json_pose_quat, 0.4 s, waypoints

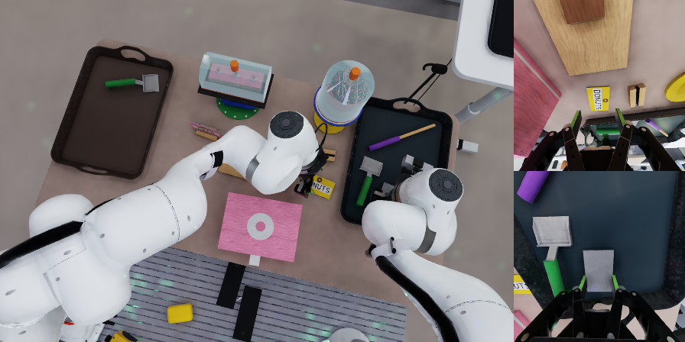R 439 -413 15, -1 0 -100, -18 -98 0, 55. L 461 -189 57, -7 -34 -94, 98 -17 -1, 73. Camera 232 -73 1048, 21 5 -98, 22 -98 0
{"right": {"position": [0.439, -0.413, 0.015], "rotation": [0.001, -0.996, 0.092, 0.007], "gripper": 0.055}, "left": {"position": [0.461, -0.189, 0.057], "rotation": [0.109, 0.754, 0.633, -0.136], "gripper": 0.073}}

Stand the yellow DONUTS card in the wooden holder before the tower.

{"right": {"position": [0.440, -0.411, 0.015], "rotation": [0.000, -0.996, 0.092, 0.007], "gripper": 0.076}, "left": {"position": [0.460, -0.199, 0.029], "rotation": [0.109, 0.754, 0.633, -0.135]}}
